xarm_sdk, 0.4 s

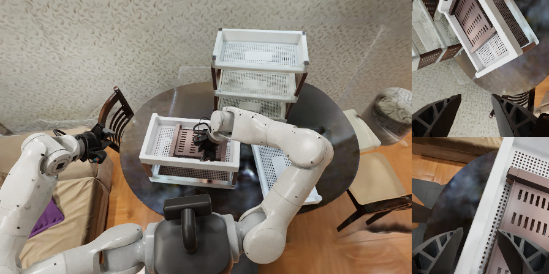R 388 -56 330, 0 41 -91, 99 13 6, 41. L 369 268 548, 62 -33 -71, -43 61 -67, 37. Camera -152 -41 1256, 56 -4 -82, -10 -99 -2
right.set_servo_cartesian([388.5, -56.0, 329.6, 176.0, -24.0, 98.9])
right.set_gripper_position(437)
left.set_servo_cartesian([368.5, 267.9, 547.7, -136.8, 13.8, -132.5])
left.set_gripper_position(393)

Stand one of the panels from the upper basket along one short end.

right.set_servo_cartesian([400.0, -99.5, 349.6, 171.5, -15.5, 125.6])
right.set_gripper_position(431)
left.set_servo_cartesian([368.5, 267.9, 547.8, -136.8, 13.8, -132.5])
left.set_gripper_position(409)
